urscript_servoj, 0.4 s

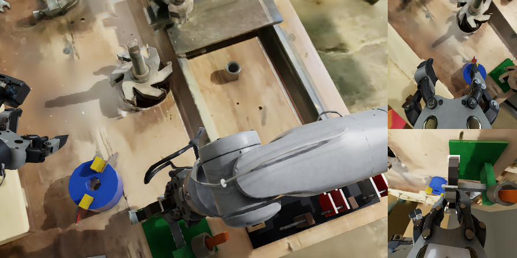R joints -1 -65 4 -115 163 3 -74, 314 54 141, 12 36 -93, -99 -5 -15, 18. L joints 7 -21 -11 -105 6 -2 -48, 501 246 171, 49 -37 -79, -60 -80 0, 82. Camera 223 42 798, 30 -9 -95, -29 -96 0
servoj([-0.0133, -1.1267, 0.0660, -2.0129, 2.8450, 0.0485, -1.2883]) # right
rq_move(217) # right
servoj([0.1237, -0.3678, -0.1972, -1.8258, 0.0988, -0.0435, -0.8430]) # left
rq_move(82) # left

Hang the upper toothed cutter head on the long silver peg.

servoj([0.0028, -1.1201, 0.0413, -2.0485, 2.8520, 0.0144, -1.2796]) # right
rq_move(255) # right
